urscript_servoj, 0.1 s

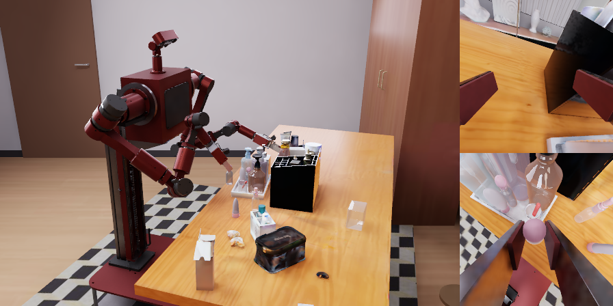R joints 138 -106 -141 -107 18 113 31, 303 62 156, 47 35 -81, 61 -80 1, 23. L joints -69 -96 106 -140 18 52 -24, 472 409 141, 93 -3 -37, 8 -95 29, 92. Camera 944 -1679 903, -32 88 -34, 94 34 0
servoj([2.4146, -1.8556, -2.4604, -1.8736, 0.3186, 1.9774, 0.5485]) # right
rq_move(192) # right
servoj([-1.1963, -1.6677, 1.8507, -2.4454, 0.3167, 0.9149, -0.4114]) # left
rq_move(1) # left

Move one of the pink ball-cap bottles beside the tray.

servoj([2.3754, -1.6891, -2.4029, -2.0291, 0.4579, 1.9777, 0.4679]) # right
rq_move(255) # right
